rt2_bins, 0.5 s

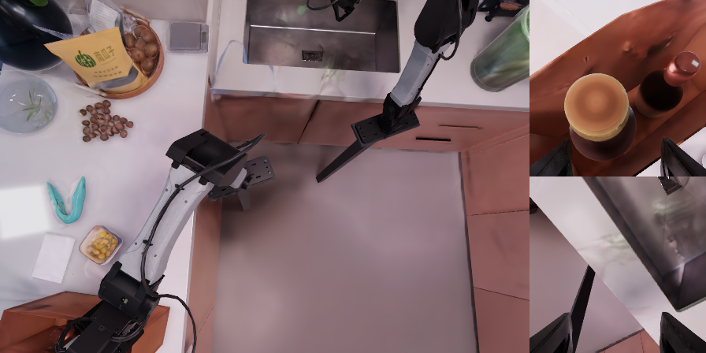R 334 -201 304, 0 -1 -100, 54 -84 1, 56. L -262 629 373, -27 65 -71, 90 43 5, 57. Camera -173 271 1036, 17 -11 -98, -35 -93 4

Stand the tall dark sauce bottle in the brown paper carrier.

0 128 128 128 128 128 128 106 136 116 148 128 129 127 108
